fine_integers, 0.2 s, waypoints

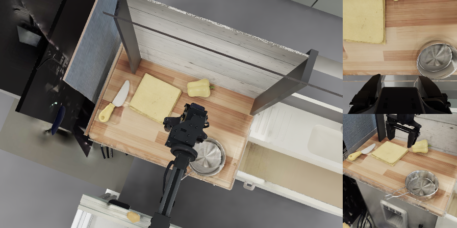R 306 24 143, -14 9 -99, -5 -100 -8, 56. Camera 231 23 1005, 12 4 -99, 35 -94 0
30635,2398,14263,-30454,714,2105,5600

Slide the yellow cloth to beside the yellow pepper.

31017,2811,13933,-30527,708,2025,2988
